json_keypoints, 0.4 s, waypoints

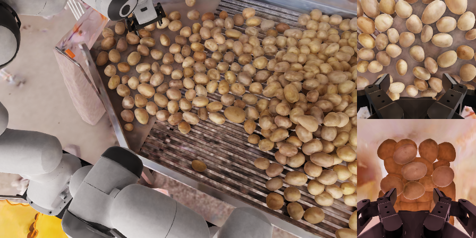R -41 29 -265, -5 -24 -97, -95 -28 12, 62. L 608 239 183, 16 -2 -99, -73 67 -13, 85. Camera 34 -153 995, 32 15 -93, 42 -91 0
{"right": {"points": [-34.7, 57.3, -148.2, -2.1, 40.4, -269.6, -80.3, 17.4, -259.6]}, "left": {"points": [588.8, 241.3, 302.0, 569.4, 274.2, 176.7, 646.0, 203.8, 190.3]}}

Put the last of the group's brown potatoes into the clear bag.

{"right": {"points": [-31.0, 57.5, -114.4, 0.9, 40.0, -235.9, -77.4, 17.3, -225.4]}, "left": {"points": [588.9, 241.4, 301.8, 569.5, 274.3, 176.6, 646.2, 203.8, 190.2]}}
